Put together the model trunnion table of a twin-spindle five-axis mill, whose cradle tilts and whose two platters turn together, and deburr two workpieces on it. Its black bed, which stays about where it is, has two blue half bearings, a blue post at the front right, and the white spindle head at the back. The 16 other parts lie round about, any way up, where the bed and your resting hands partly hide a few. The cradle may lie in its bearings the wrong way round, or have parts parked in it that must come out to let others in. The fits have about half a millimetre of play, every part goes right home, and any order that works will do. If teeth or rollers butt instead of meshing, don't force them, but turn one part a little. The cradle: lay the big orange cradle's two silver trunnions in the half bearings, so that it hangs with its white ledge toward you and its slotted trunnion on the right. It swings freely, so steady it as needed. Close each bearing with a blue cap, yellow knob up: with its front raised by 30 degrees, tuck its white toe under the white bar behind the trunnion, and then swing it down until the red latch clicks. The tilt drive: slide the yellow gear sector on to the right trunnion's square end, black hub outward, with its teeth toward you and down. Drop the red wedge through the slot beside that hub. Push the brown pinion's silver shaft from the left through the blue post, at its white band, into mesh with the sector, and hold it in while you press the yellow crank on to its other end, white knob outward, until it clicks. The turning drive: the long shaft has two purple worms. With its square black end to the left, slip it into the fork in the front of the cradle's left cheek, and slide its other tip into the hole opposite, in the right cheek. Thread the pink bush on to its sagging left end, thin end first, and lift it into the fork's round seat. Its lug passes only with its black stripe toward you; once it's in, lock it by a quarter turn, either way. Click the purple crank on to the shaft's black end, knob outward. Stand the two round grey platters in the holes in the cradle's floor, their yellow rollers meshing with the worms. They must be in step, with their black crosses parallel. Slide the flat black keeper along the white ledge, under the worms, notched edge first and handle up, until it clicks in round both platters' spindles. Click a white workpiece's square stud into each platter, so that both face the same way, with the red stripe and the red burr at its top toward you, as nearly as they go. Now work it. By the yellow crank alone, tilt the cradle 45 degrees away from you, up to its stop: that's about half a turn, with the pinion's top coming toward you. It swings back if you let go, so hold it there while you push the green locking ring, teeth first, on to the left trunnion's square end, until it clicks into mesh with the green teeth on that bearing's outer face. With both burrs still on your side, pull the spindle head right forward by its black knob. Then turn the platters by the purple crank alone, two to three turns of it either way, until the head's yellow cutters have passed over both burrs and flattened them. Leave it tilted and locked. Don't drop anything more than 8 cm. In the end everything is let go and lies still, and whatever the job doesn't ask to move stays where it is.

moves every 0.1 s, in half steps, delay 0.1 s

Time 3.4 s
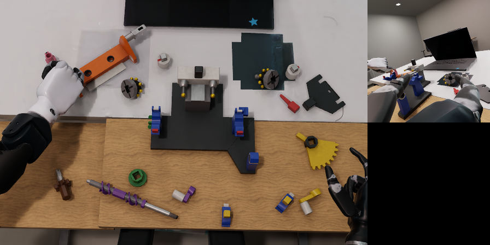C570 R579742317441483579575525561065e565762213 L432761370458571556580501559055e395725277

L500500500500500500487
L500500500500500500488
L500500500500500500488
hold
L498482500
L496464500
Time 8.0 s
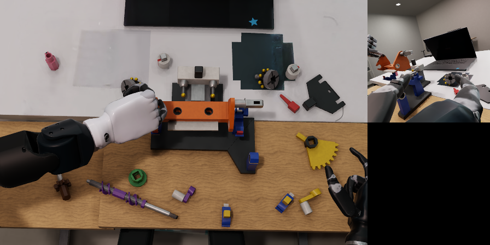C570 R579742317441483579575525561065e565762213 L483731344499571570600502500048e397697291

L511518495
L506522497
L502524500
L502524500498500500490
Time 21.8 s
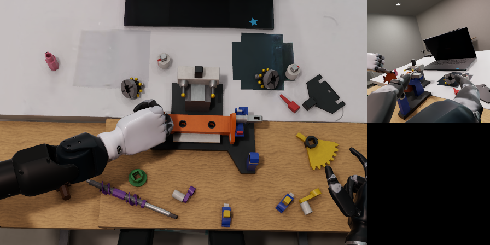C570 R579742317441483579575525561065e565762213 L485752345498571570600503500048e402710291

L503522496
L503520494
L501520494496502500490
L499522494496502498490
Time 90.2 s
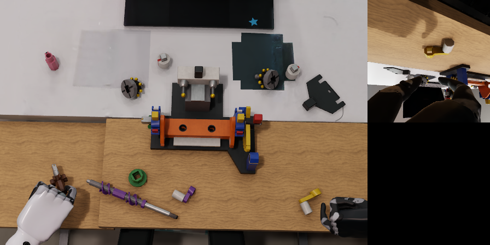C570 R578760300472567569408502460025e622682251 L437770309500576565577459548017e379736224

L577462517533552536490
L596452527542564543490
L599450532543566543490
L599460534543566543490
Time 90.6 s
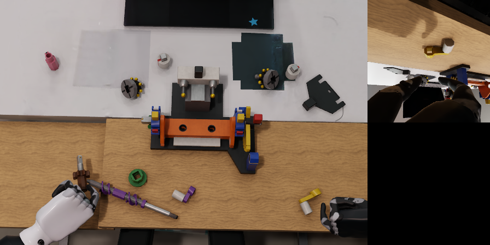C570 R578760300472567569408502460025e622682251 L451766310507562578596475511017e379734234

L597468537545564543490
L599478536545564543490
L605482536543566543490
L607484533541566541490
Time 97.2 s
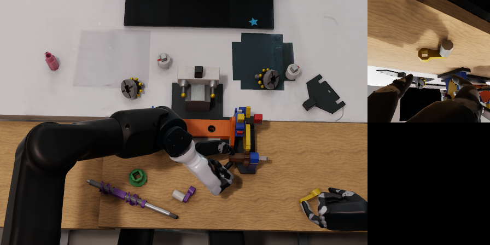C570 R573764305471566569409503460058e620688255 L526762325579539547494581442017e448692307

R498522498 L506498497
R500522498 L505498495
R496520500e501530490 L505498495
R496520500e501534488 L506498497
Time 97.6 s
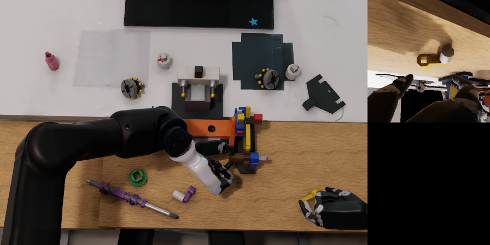C570 R573768306472567569408503460058e619693254 L526762325579539547494581442017e448692307

R498520498 L506498499
R500522496 L506498499
R498514496 L506496497
R496506498e500512496 L506496497
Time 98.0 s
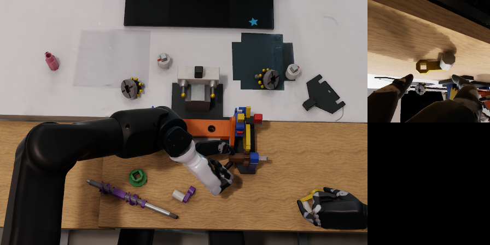C570 R573770306472567569408502461058e619697253 L526762325579539547494581442017e448692307

Re501510494 L505498495
R500504498 L505498495
R502504496 L506498497
R502504496 L506498499
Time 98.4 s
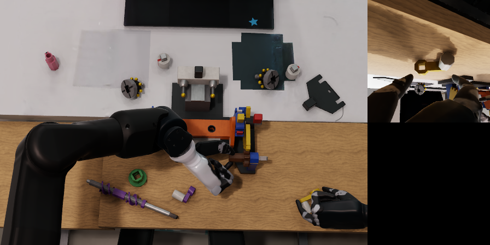C570 R572771306472566569408502461058e620698252 L526762325579539547494581442017e448692307

L506496497
L506498497
L506498497
L506498497
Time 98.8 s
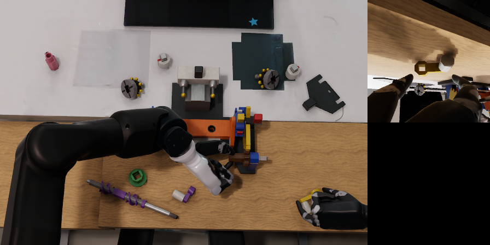C570 R572771306472567569408503460058e619698252 L526762325579539547494581442017e448692307

L506498497
L506496497
R500508502 L505496495
R498518504 L506498497
R497520504 L506498499
R492516501 L506498497
R494506501500498502483e499518492 L505496495
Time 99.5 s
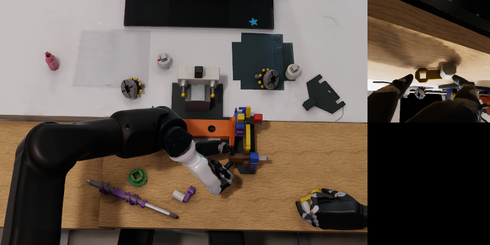C570 R573774306473567569408503461058e619700253 L526762325579539547494581442017e448692307

R496502502500498502483e501514492 L506496497
R498502502500502502493 L506498499
L506498497
L505498495
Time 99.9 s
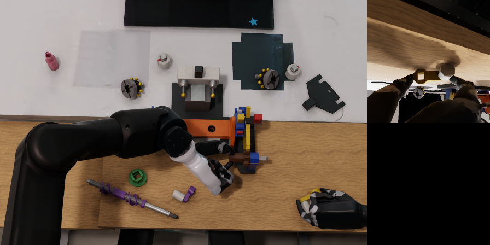C570 R572774306471567569409502460051e619702252 L526762325579539547494581442017e448692307

L506498497
R500502500500500500488 L506496497
R500500500500500500488 L506496497
R498500500500500500488 L506498497
L506498497
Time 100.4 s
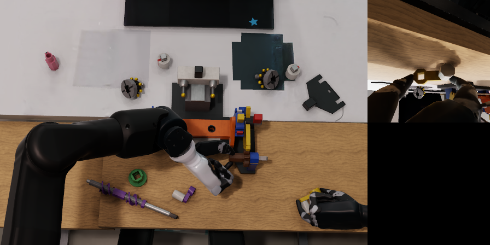C570 R572774306471567569408502460051e619702252 L526762325579539547494581442017e448692307

L506498497
R502484502 L506498497
R502468504 L506496499
R504452503 L506496499
R507438509 L506498497
R507454509 L506498497
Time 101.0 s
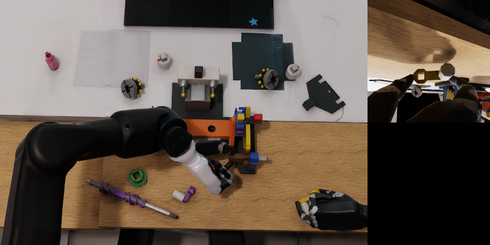C570 R571770305470568567409501459051e620699251 L526762325579539547494581442017e448692307

R507474509e509488489 L506496497
R507490507e505498491 L505496495
R504494503 L506498497
R506498499 L506498499
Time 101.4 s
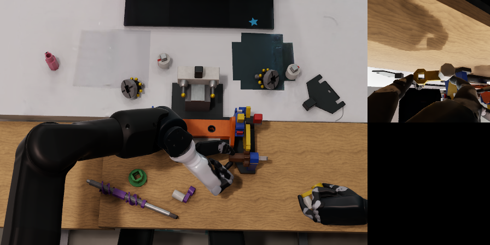C570 R571765307471567569409502460051e621697250 L526762325579539547494581442017e448692307

R506496499 L506498497
R504496500 L505496495
L505496495
L506498497
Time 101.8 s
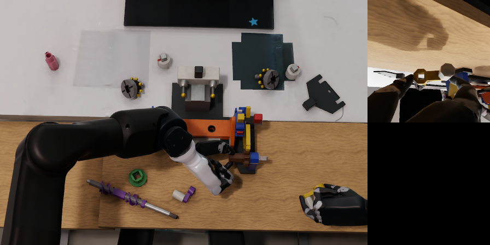C570 R572765307472567569408502460051e621696249 L526762325579539547494581442017e448692307

L506498499
L506496499
L506498497
L505498495
R495488505489528524490 L505496495494502499490
R491478509476554547490 L506496497488500499490
R493480507469564556490 L508496497484500498490
R494488501464564555490 L508496497484500498490
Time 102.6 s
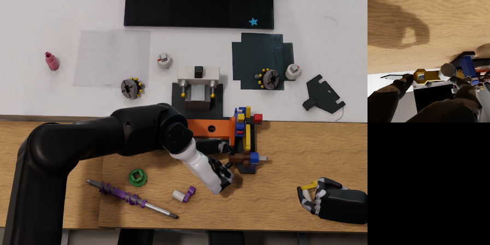C570 R570761309472567569404478483051e622698246 L526762325579542544493578438017e449693307

R490492501460564555490 L508496497484500498490
R488492499458562555490 L508496497486500498490
R486494500456558556490 L508496497485500496490
R486494502456558554490e501536462 L508494497483500496490
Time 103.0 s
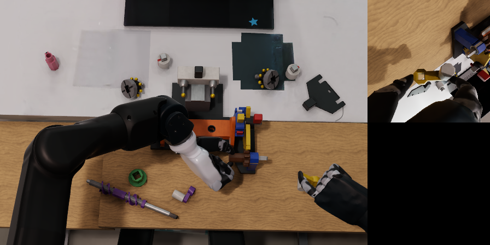C570 R568757311473574561424444535051e624703240 L526762325579547540493571430017e451695307

R486496504452556554490e500538464 L508494497483500496490e522502497
R484496502451554558490 L508496497484500498490e524502497
R482500500448552557490 L508494499486502500490
R478498505448550557490 L510494497486502498490
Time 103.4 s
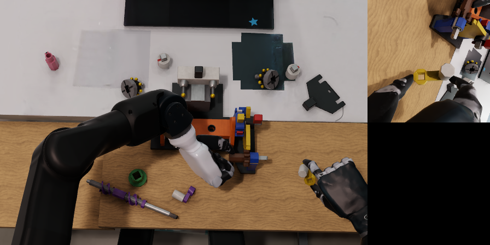C570 R567754313465581547471443577051e624708234 L526762325579551535494563423017e454696306

R477498507448546557490 L510494497491500495490
R479498509449544559490e481548496 L510494497
R479498511449544561490e495460559 L508494497
R479502509447544563490 L508494497
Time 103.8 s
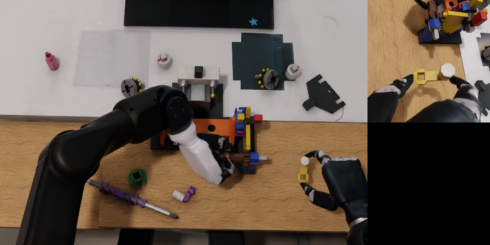C570 R564754315444576532521475595051e622712235 L526762325579552532493560420017e456698306

R490494519448540553490 L510494497e510490501
R492474535456540552490e493474541 L510494497e510490501
R489486529455540558490e491492527 L508494497
R487494526455542560490 L508494497
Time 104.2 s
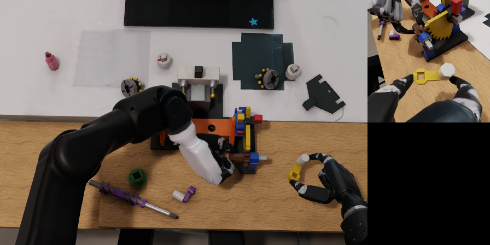C570 R561756316423559526549528583051e621706244 L526762325579552532494559420017e456697306

R487500524455542562490 L508494497
R484506520455542562490 L510494497
R486516516453544562490e490508517 L510494497
R486520514451544564490e490506517 L508494497
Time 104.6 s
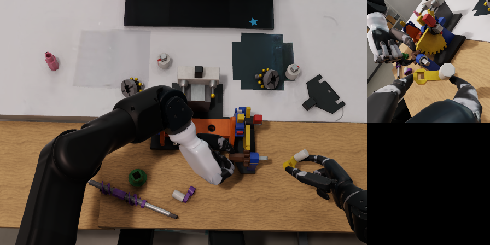C570 R559756320412531536547573550051e619708247 L526762325579552532494559420017e456697306

R490524515453546560490 L508494497
R486520520457548560490 L510494497
R481524512459546557490 L510494497
R481532506460542553490e485526508 L508494497
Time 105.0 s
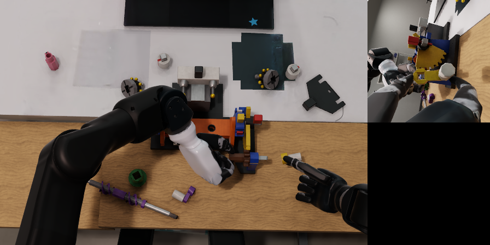C570 R557760323420509559518598510051e617711249 L526762325579552532494559420017e456697306

R470524504474526533490e486516514 L508494497
R462512503490510513490 L510494497
R468498504497502506490 L510494497
R480496500 L508492497
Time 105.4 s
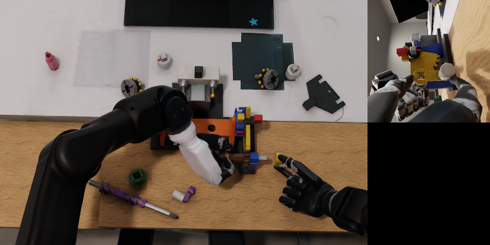C570 R554764323429505571499600493051e615715250 L526762325579552532494559420017e456697306

R492498501 L508494497
R494498503 L508494497
R494498501 L510494497
R496498500 L510494497
L508494497
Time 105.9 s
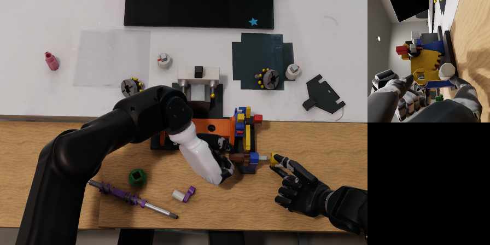C570 R552764323429504571498600492051e614715251 L526762325579552532494559420017e456697306

L508494497
R494498499490498501490 L510494497
R492498497480496500490 L510494497
R490494501488496497490 L508494497
R489492505 L508494497
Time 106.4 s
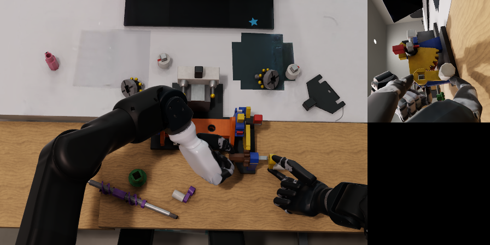C570 R551764323428509569497599484051e614714252 L526762325579552532494559420017e456697306

R486498502 L510494497
R486502498e497492512 L510494497
R488500497e499490510 L508492497
R490496499 L508492497
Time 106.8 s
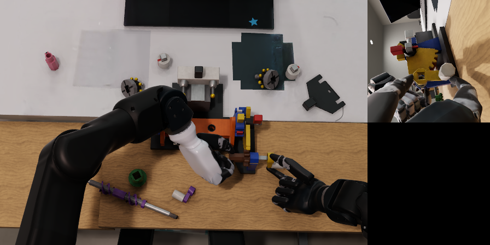C570 R550764323429512570499599483051e613713254 L526762325579552532494559420017e456697306

R490494499 L510494497
R490494499 L508494497
R490494499 L508492497
R490494499 L508494497
R490494499 L510494497
R490494499 L508492497
R494494499502496504490 L508492497
R500492500504494502490 L508494497
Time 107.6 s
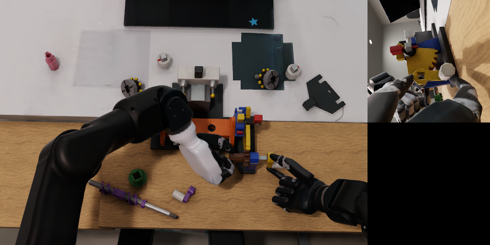C570 R550764323429512569500599483051e613712255 L526762325579552532494559420017e456697306

R506492499504494500490 L508494497
R512494501504494498490 L510492497
R514496500504496498490 L508492497
R512496503 L508494497
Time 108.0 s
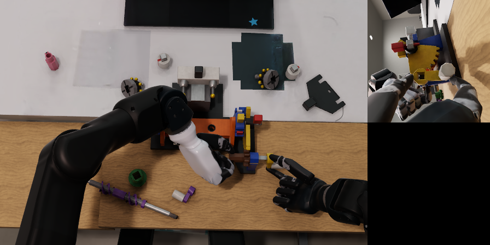C570 R550763323426510567500599484051e614711255 L526762325579552532494559420017e456697306

R506498501e505480507 L510492497
R502498502e503478510 L510492497
R498496502 L508492497
R492494503 L508494497
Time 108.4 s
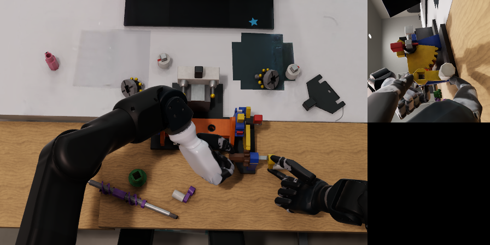C570 R551764322426511566501599485051e614709256 L526762325579552532494559420017e456697306

R488498501502498500490 L508494497
R488500499 L510492497
R488500499 L508492497
R492498501 L508492497
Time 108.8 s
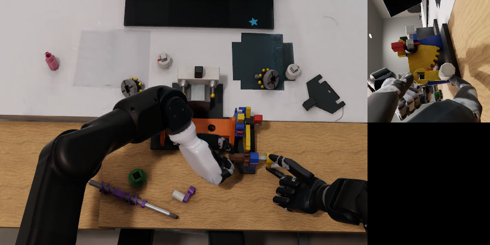C570 R549763323426511566501599485051e614709256 L526762325579552532494559420017e456697306

R496498500 L510494497
L510494497
L508492497
L509492495
L510492497
L508492497
R490500499496500502490 L508494497
R484500498493500505490 L508494497
R478498499493498505490 L508492497
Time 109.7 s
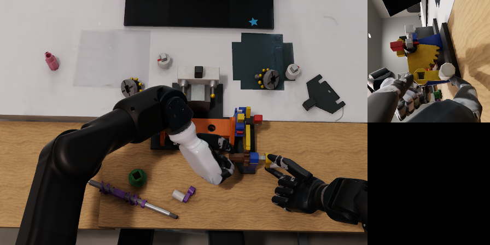C570 R548764323426511566501599484051e613709257 L526762325579552532494559420017e456697306

R480498498 L510492497
R475498497 L508494497
R471496495499496506490 L508494497
R469496496499496508490 L508492497
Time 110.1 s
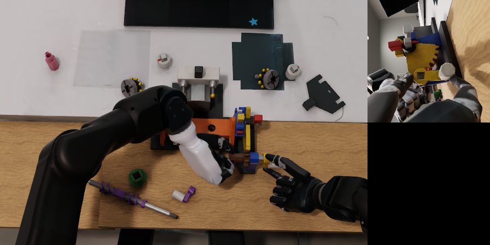C570 R548763323426513566502598482051e613709258 L526762325579552532494559420017e456697306

R465494494499496508490 L508494497
R461492493499494510490e490498515 L508492497
R459492491499492510490e490498515 L510492497
R461490493499492510490 L510494497
R463490494499494510490 L512494497
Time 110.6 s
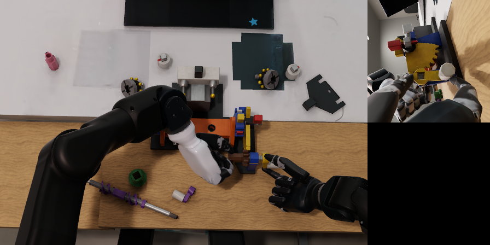C570 R547764323426513566501598482051e613708259 L526762325579552532493559420017e456697306

R463490492499494510490 L512494497
R463492492499494510490 L512492497
R463492492499494510490 L512494497
R463492492499494510490 L512494497
R463492492499494510490 L512492497
R463492492499494510490 L512494497
R465490490503494510490 L512494497
R466488488509492509490 L512494497
R466488488507492509490 L512494497
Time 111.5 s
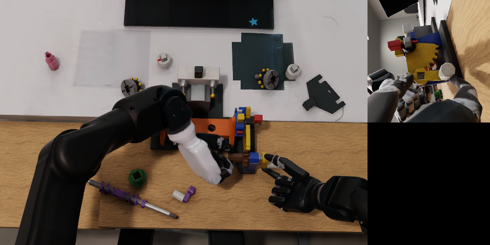C570 R547763323426513566501599483051e612708259 L526762325579552532493559420017e456697306

R468488488501494510490 L512494497
R472488487499494508490 L510494497
R472488487499494508490 L510494497
R474488489499494508490 L510494497
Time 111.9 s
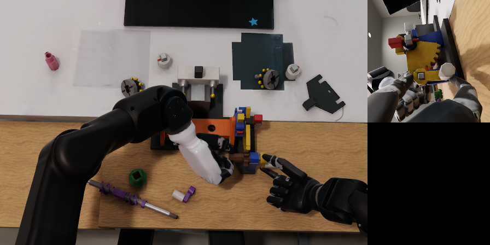C570 R546763323426511566501599485051e612708259 L526762325579552532493559420017e456697306

R474490489499494508490 L510494497
R474488487501494508490 L510494497
R474488489501494508490 L510494497
R474488489499494508490 L510494497
R474488489499494508490 L510494497
R472492487499494508490 L510494497
R468496488499494508490 L510494497
R470496487499494508490 L510494497
R474496487499494508490 L510494497
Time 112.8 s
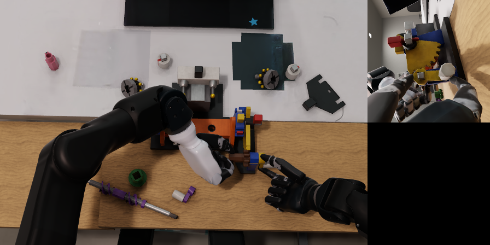C570 R545763323425511566501599485051e612709259 L526762325579552532494559420017e456697306

R474494487499494508490 L510492497
R474494487499494506490 L510494497
R474494489499494506490 L510494497
R474494487499494506490 L510494497
R474494487499494508490 L510494497
R474494487499494506490 L510492497
R485496494498496504490 L510494497
R498500498500500500490 L510494497
R496500498 L506498497500500500490
R494498497 L502502498
R494498497500498502518 L502500498
R494498497500498502518
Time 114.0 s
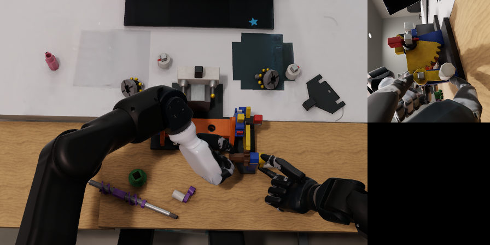C570 R545763323426511566501599485051e612709259 L526762325579552532494559420017e456697306

R494498497498498502510
hold
hold
hold
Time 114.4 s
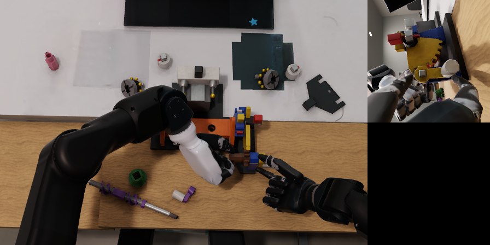C570 R544763322425510565500599485057e612709259 L526762325579552532494560420017e456697306

L502500498498500500523
L502500498498500500523
L502500498498500500515
L492502503500500502505
L491504505
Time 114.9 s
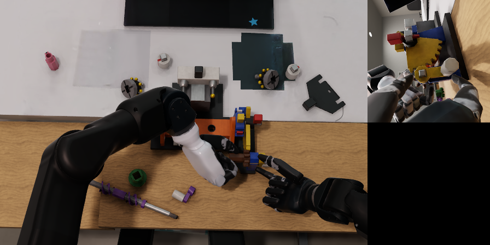C570 R544763322425510565500599485057e612709259 L528761324580551531494559419029e457696306

L492502503
L494502503
R519492488496500500500 L473488497
R539482473494502501500 L452476490500500502500
R553474471500498496500 L436476490495476495500
R557472475507494493500 L434482490490452483500
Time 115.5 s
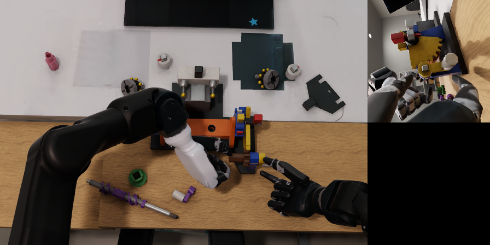C570 R547761319424511564499598482057e614706257 L523759322580551533496558419030e449694306

R555468487534476480500 L427492479479434472500
R552466496555462469500 L426502471474424467500e354526473
R550466498560458465500 L423510467472420465500e364548460
R548466496562458464500e522462469 L425512463470420465500
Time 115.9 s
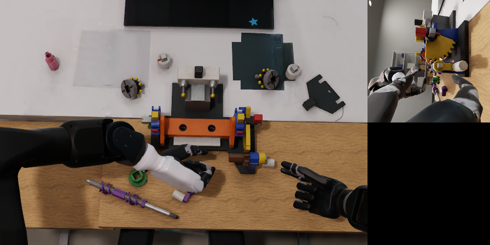C570 R556754318414508550515598512057e620700250 L512756321565541564546545424030e425694304

R548466496564456464500e521462471 L429514460469420463500
R548466498564456464500 L433514460469420461500
R551462504564458466500 L432522458469420461500
R551462504564458464500 L435526460469418463500e450642405
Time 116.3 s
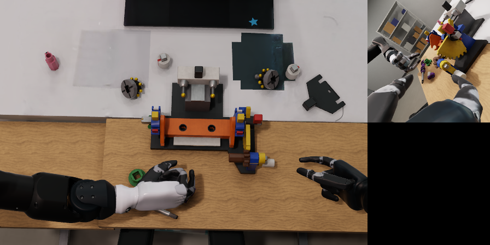C570 R563747317404514523525575561057e624694245 L499756317532540586590516459030e407709293

R551466502564458464500 L436530457469420463500e468656389
R551466502564456464500 L437534459469418459500
R551468502564456464500 L440540457467418458500
R549466506566458466500 L447538458469418459500e544642366
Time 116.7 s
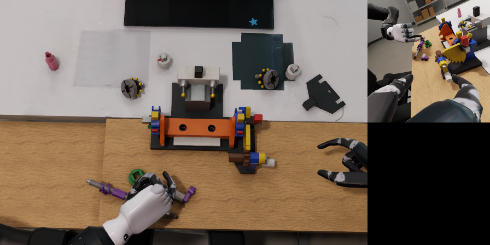C570 R571739317406533501512532594057e625692241 L486759314491551585598489517030e403735275

R547466504566458466500e498546482 L447538460471418459500e563636353
R547468504564456466500e458684469 L443542461469416459500
R531484502538476483500 L445544464469420461500
R522506495521490493500 L452536472475426463500e603574373
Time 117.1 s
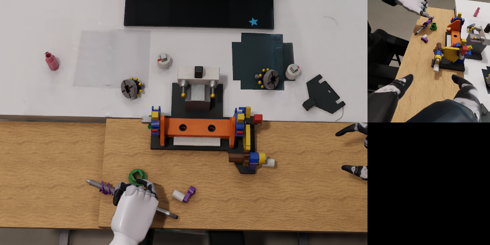C570 R578730319417555492486493599057e624699239 L474764309465570561568474569030e414757252

R526516495510500499500 L468542488483454476500e574550394
R511516495501504506500e476562489 L477556495487476490500
R495512495e485534496 L486540498494492499500
R496506498 L494516499e506504483
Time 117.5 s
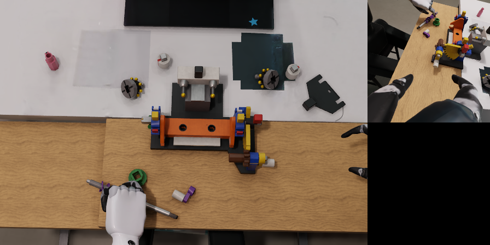C570 R581731318418557494483487598057e620715238 L468771308460581544542473587030e425765237

R498506498 Le506504487
R498504498
hold
hold
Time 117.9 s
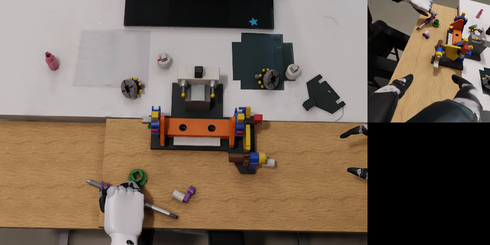C570 R581731318418556494483487598058e619716237 L467772308460581543541473587030e426766235

hold
hold
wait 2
L499508506
L497516510
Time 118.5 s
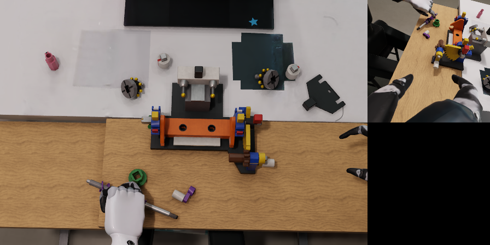C570 R580732318418557493483487598058e619716237 L467772308460581543542474587030e426766235

L495516511e515506474
L495510511e524508467
L496510502498496498468
L498508498498498500468
